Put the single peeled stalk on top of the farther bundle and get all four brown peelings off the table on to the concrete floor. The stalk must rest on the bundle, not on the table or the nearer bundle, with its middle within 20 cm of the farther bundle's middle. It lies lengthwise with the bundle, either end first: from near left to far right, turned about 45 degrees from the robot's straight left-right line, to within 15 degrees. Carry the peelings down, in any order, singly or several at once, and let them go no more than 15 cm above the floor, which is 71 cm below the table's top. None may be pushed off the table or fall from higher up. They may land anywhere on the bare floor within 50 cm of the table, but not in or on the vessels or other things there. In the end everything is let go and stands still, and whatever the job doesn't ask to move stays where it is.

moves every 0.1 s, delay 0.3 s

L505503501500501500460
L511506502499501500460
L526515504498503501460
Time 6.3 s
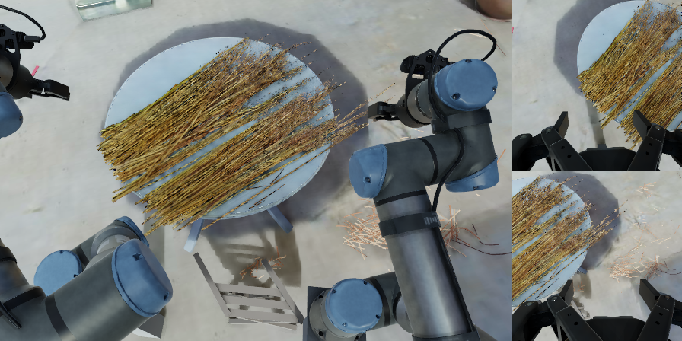C559 R581664381505587549599500490088 L375666401505588547600500491087

L537522506498504502460
L552532508497507502466
L560536509495509503474
L566539510494512503487
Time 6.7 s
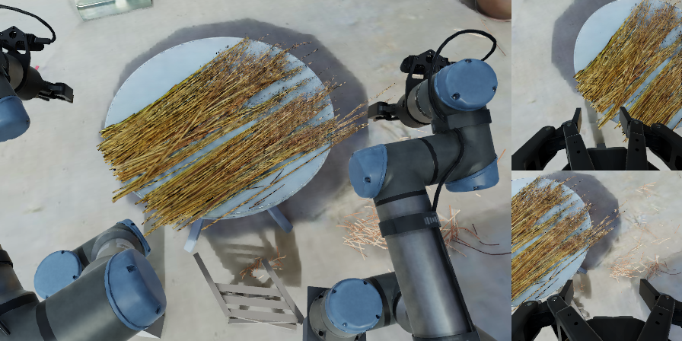C559 R581664381505587549599500490088 L381670402505589546599500489051

L565539510493512504500
L565539510493513504500
L566539510493514504500
L566539510493515504500
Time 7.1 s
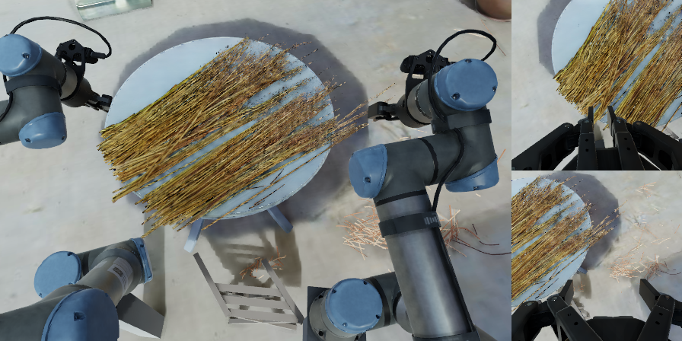C559 R581664381505587549599500490088 L403682405507592540597503477021

L565539510492515505500
L565538510492515505500
L566538510492515505500
L565538510492515504500
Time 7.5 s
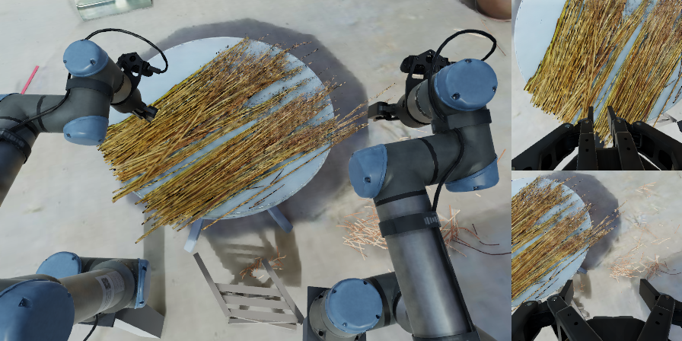C559 R581664381505587549599500490088 L427697409508595529591505459021

L566538510492515505500
L565538510493515505500
L566538510493515505500
L565539511493514504500
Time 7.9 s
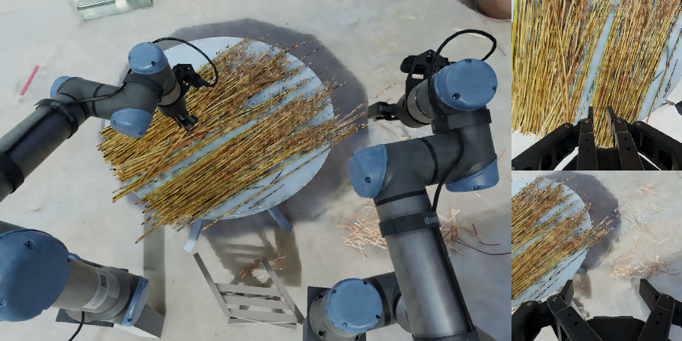C559 R581664381505587549599500490088 L448709411507598519583505444021

L565539511493513504500
L565539510494511503500
L566539509495510503500
L565539509496508502500
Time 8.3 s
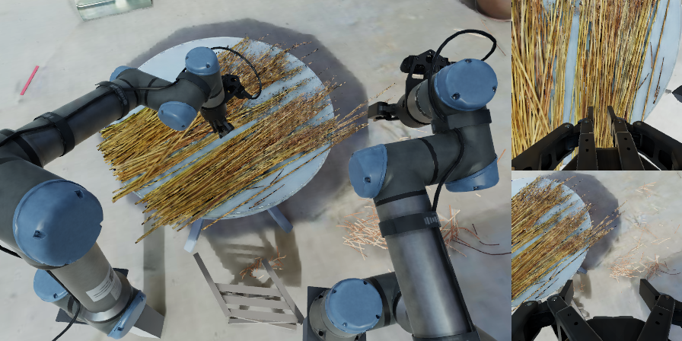C559 R581664381505587549599500490088 L475725416504600508569503428021

L566539510496507502500
L557534509498504501500
L551530508
L534521505
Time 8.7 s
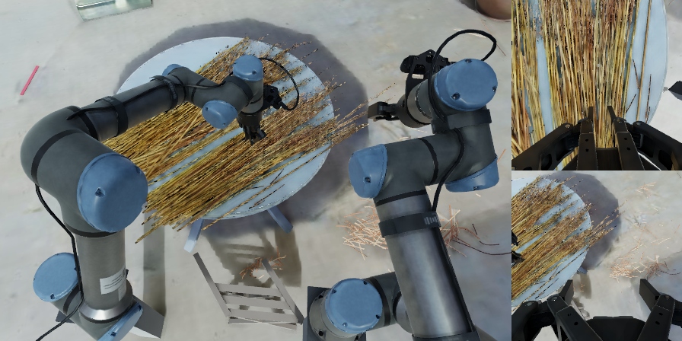C559 R581664381505587549599500490088 L499739419501600501560501420021

L524514504
L509506501
L504503501
hold
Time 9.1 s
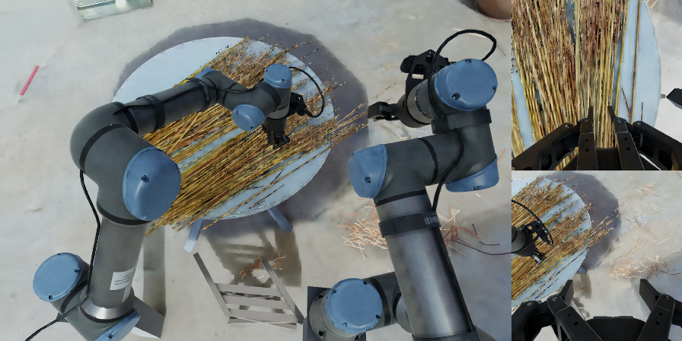C559 R581664381505587549599500490088 L515749422500600500558500418021

hold
L504502497
L508503494
L519507485
L527509479
L532511475
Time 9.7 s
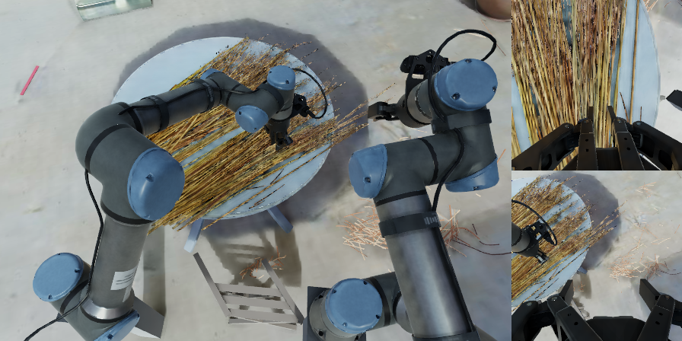C559 R581664381505587549599500490088 L517750421500600500558500418021

L532510475
L524508481
L517506487
L507503495
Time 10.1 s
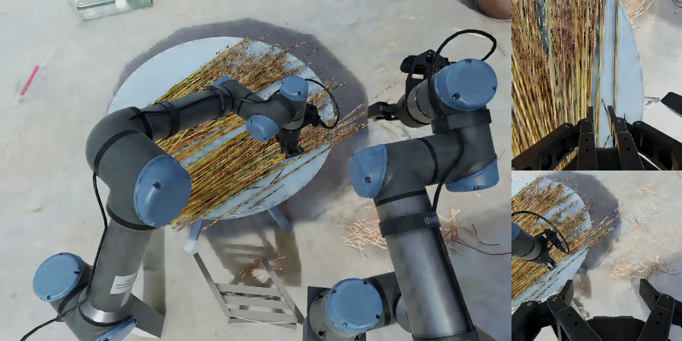C559 R581664381505587549599500490088 L527753414500600500558500418021

L504501498
hold
hold
hold
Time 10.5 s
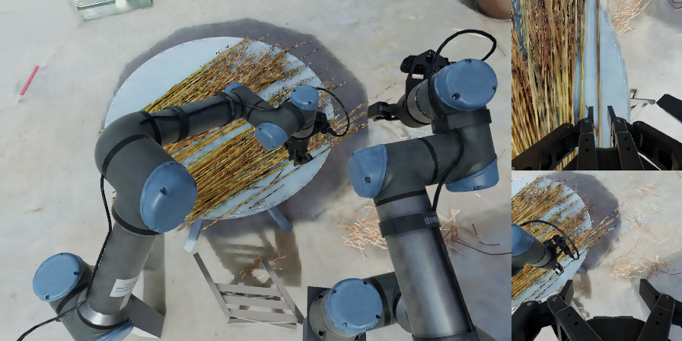C559 R581664381505587549599500490087 L532755409500600500558500418021

hold
L500506500
L500511500
L500525500500499501500
L500535499
L500537499
L500531499
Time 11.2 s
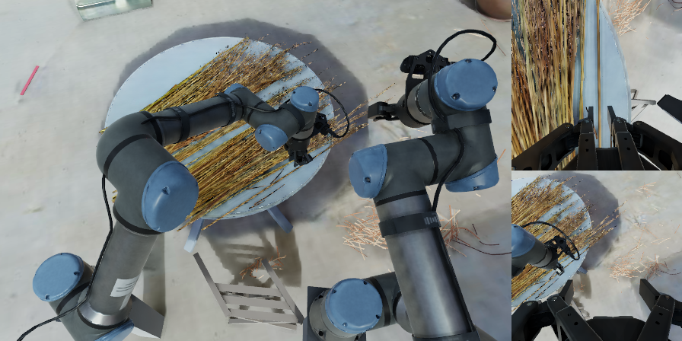C559 R581664381505587549599500490087 L532758409500600500558500418021

L500520499
L499513499
L499505499
L499504499
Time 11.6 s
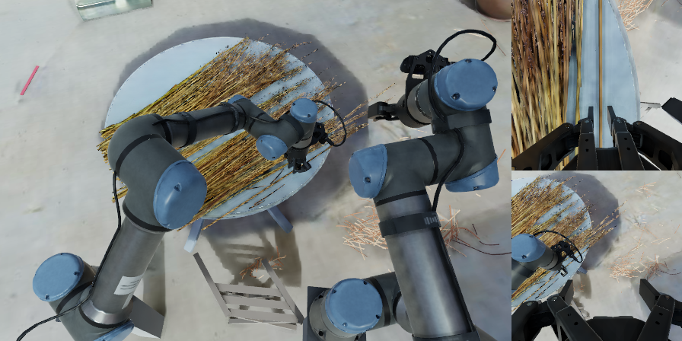C559 R581664381505587549599500490087 L532769409499600500558500419021

L500502500
hold
hold
hold
